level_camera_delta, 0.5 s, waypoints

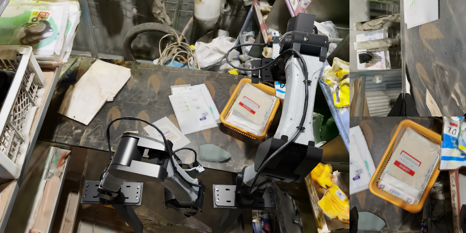R 289 571 526, 4 88 46, 100 -2 -5, 98. L -26 790 379, -8 22 97, 0 97 -22, 2. Camera 883, -1 83 56, 100 1 0

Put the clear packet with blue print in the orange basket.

R500500500500500500500 L486446537488507499498
